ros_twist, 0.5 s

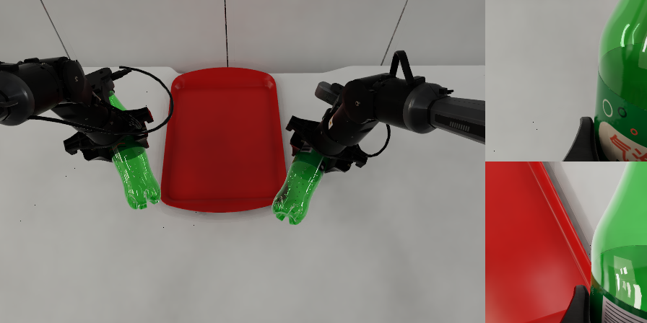R 408 -125 94, 20 17 -97, -43 -87 -24, 60. L 424 216 124, 21 -12 -97, 30 -93 19, 60. Camera 22 23 665, 56 -2 -83, -4 -100 0

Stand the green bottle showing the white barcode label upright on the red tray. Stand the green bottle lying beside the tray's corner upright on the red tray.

right_twist: {linear: {x: 0.082, y: -0.004, z: 0.075}, angular: {x: -0.05, y: -0.47, z: 0.17}}
right_gripper: {position: 0.055}
left_twist: {linear: {x: 0.014, y: -0.040, z: 0.032}, angular: {x: 0.00, y: -0.34, z: -0.15}}
left_gripper: {position: 0.054}
